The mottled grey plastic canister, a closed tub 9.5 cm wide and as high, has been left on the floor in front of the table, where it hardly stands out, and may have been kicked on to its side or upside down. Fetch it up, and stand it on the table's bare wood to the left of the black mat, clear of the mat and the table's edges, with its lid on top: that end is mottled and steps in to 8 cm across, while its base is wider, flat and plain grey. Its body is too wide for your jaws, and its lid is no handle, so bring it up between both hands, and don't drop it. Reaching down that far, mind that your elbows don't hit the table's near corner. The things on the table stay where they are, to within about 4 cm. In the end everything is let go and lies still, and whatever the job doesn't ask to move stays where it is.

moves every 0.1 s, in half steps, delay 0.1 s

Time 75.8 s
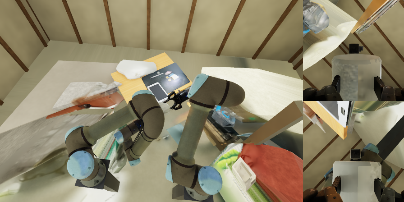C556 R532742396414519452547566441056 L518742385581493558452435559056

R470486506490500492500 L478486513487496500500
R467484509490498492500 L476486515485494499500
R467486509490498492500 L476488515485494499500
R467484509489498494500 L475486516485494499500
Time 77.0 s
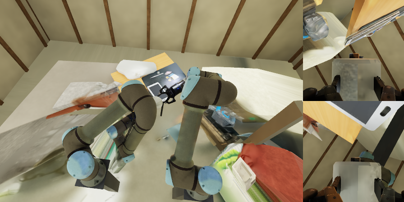C556 R519736404417524449555549433056 L505736392575507566445451568056

R471494509492498493500 L480494514487494500500
R466494513491498490500 L476494519485492499500
R466494513491498490500 L476494519485494499500
R468496512491498490500 L476494519488494498500
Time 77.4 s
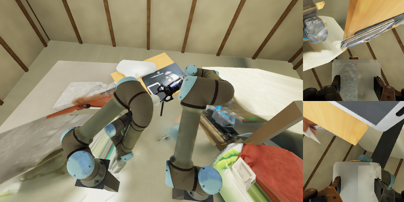C556 R514735406419526448558543431056 L501735395572512568442457569056

R472496507494498494500 L482496515490496498500
R472498507495498492500 L482496515490494498500
R471498511495496490500 L481498517488494498500
R466498513493496489500 L475496521485494499500
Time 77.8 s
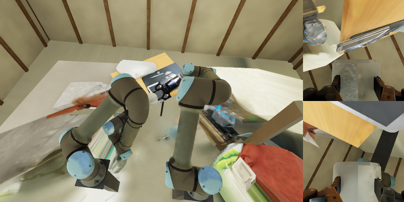C556 R511734409420529447560538430056 L497734397570517570439462570056

R467500514491496488500 L478498520486494497500
R468500512491498488500 L478498520486494497500
R471500509493496489500 L481498517490494498500
R471500511495498490500 L481498519490496498500
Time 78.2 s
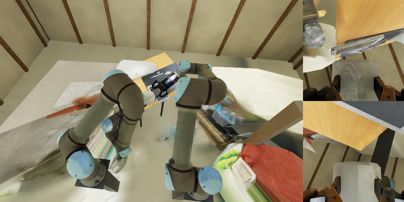C556 R506734413423533445564531429056 L492734401567522570436469571056

R471502511495496490500 L481500519488496498500
R469502514494496487500 L479502522486494497500
R469504514496496488500 L479500522486494497500
R469504514494496487500 L479500522488494498500
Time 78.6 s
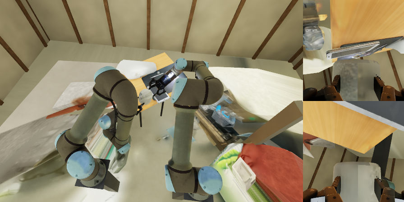C556 R502734417426537443566525430056 L489734404565527571434476571056

R470504513495498490500 L481500519489496496500
R471506511496496488500 L482504519491496497500
R473508511496498488500 L482506521489496496500
R471510515497496486500 L481508523488494498500
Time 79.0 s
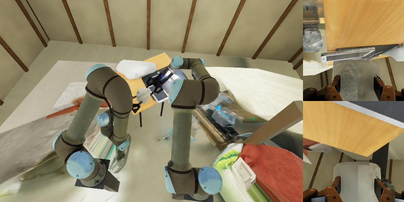C556 R498735420430541442569519430056 L485735407564532570431482570056

R471512515496496488500 L481506523488494498500
R471512515496496488500 L481508523489496496500
R471512515496496488500 L480508525489496496500
R478508509497498490500 L487504519492498497500
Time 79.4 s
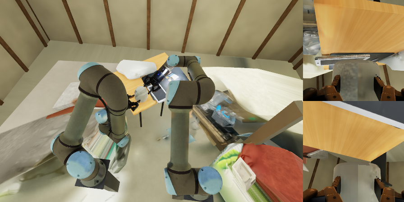C556 R494737424434546440571512431056 L481737410562536569429489570056

R479512505497498490500 L490508516494496498500
R482520504496498492500 L491514514495498496500
R478524507497496490500 L489522517493498495500
R478524507498496493500 L489522517492498497500
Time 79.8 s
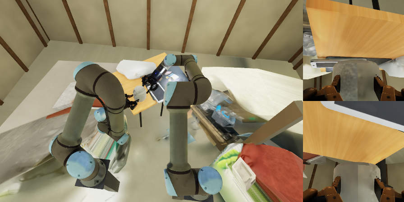C556 R491739427437549439572507431056 L478739413562539569428493569056

R481522506498498493500 L490520516494498498500
R482520504498498493500 L491516514494498498500
R482518502498498493500 L493514512
R485516501498496493500 L493514512496498499500
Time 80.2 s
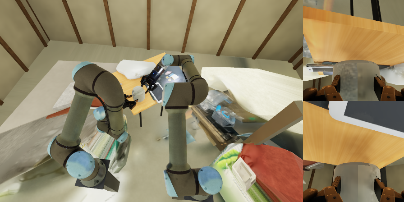C556 R489743429440552439573504432056 L476743415561541567427497568056

R485514501498498495500 L494512511
R485512499 L494510511496498499500
R489508496 L497508508
R489510496498498499500 L500508506
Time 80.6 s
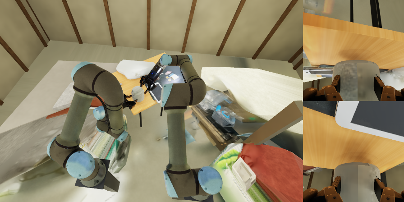C556 R488745431442553439573502432056 L475745416561542567427499568056

R489510494 L500508506
R489512494 L500510506
R492510493 L501508504
R490510492 L501508504
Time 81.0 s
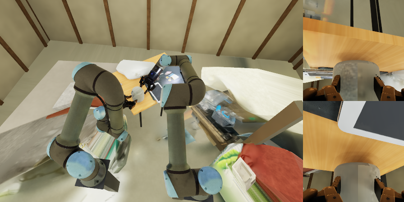C556 R488747431442554438574502432056 L475747417561543567426499568056

R490510492499498497500 L501506504
R492508493 L501506504
R492508493 L501504504
R492508493 L501504504501500498500
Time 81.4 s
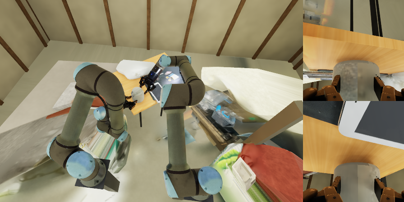C556 R487748431443554438574501433056 L475749417561543567426499568056

R492508493 L501504504
R492506493 L501504504
R492506493 L501502504
R492508493 L501504504
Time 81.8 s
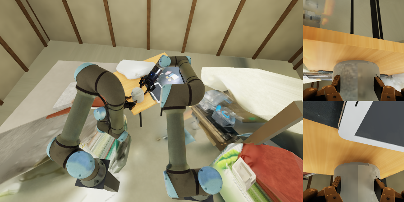C556 R487749431443554438574501433056 L475750417561543567426500568056

R490508492 L501504504
R490508492 L501506504
R490508492 L501506504498500499500
R490508492 L501508504
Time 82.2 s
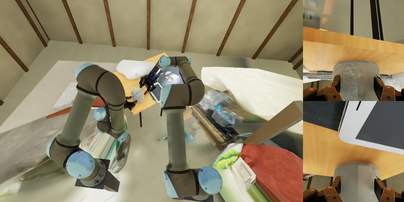C556 R487750432443555439574501433056 L475750417561542567426500568056

R491508490 L501508504
R491506490 L501508503
R491504490 L501506503
R500500500500500500500 L500500500
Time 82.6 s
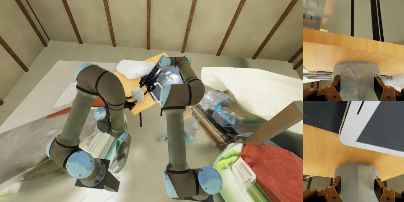C556 R487751432443555439574501433056 L475751417562542567427500568056

hold
R505498508 L494496494
R505498508 L496486492
R506498506 L496488492
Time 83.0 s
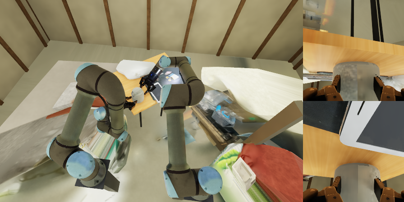C556 R488751432443555439574501433055 L474750417561543566426500568055

L500492500
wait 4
R502498501 L494502498
R506496502498500499500 L489502494
R508494507499500496500 L486500491
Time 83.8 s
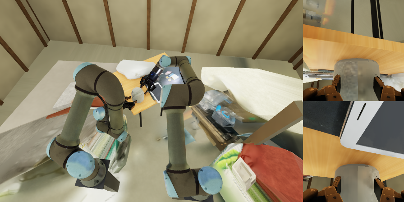C556 R488751433443555438574501433055 L474749416561543567426500568055

R510494512 L486498486
R517478519505500493500 L481480481
R521460525506500494500 L477460475
R522438523509500493532 L475438474500498500532
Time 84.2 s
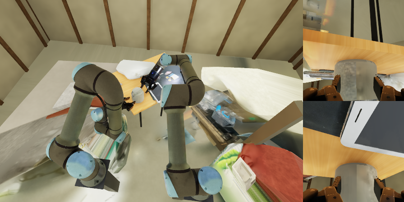C556 R491748435445557439574499433055 L471747413561543566426500568055

R517426519508500495532 L475430474500498500532
R512416515508500495531 L475418474500500500532
R511410517508500495517 L476412472500500500521
R510410514508500495500 L479414475500500500509
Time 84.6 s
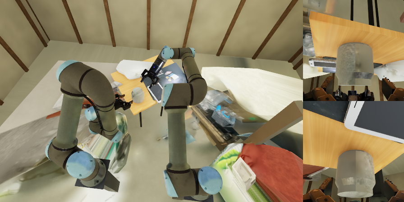C556 R494735438447562442574500433085 L466734409561543567426501567083

R510416512506500494500 L480420478
R506448506 L488452487
R502476505 L494478494
hold
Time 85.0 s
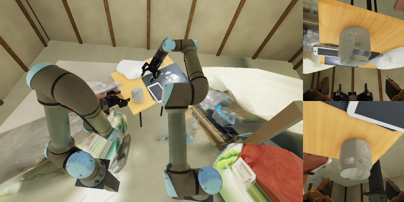C556 R495723440449565444574500433087 L463722405561543567426501567088

hold
hold
hold
hold
